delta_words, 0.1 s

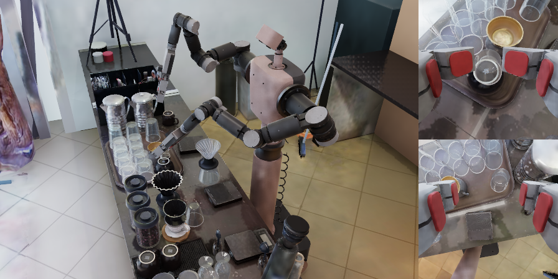R -263 965 1824, -27 96 -9, -7 7 99, 106. L -238 1135 1557, -49 77 41, 64 -1 77, 11. Camera 1266, 0 56 83, 100 0 0

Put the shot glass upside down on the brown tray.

R right 1 down 2 tipaway 0 close 1 L left 5 down 1 tipaway 0 close 11
